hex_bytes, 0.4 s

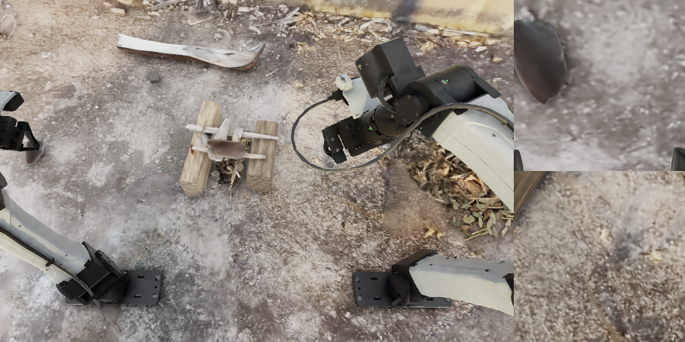R 180 513 337, -17 92 35, 90 0 43, 97. L -559 594 382, 2 98 21, 100 0 -9, 73. Camera 711, -1 89 46, 100 1 0

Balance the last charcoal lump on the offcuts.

8008008008008008000087ED7A283380A8067DC3F4
